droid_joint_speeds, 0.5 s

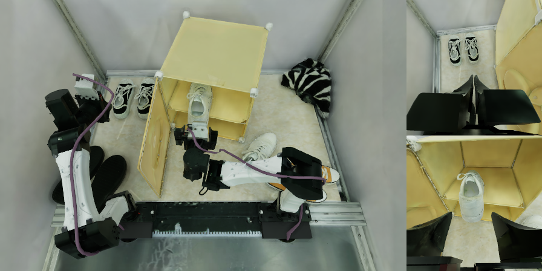R joints 78 95 57 42 81 -1, 245 30 260, 100 -5 0, -5 -100 -6, 85. L joints 18 56 67 -35 26 10, 303 336 327, 92 -15 -36, -15 -99 1, 0. Camera -172 -5 945, 49 2 -87, 0 -100 -2

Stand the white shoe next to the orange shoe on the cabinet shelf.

[-0.02, 0.25, -0.11, 0.75, -0.05, -0.40, 0.00, 0.00, 0.00, 0.00, 0.00, 0.00, 0.00, 1.00]
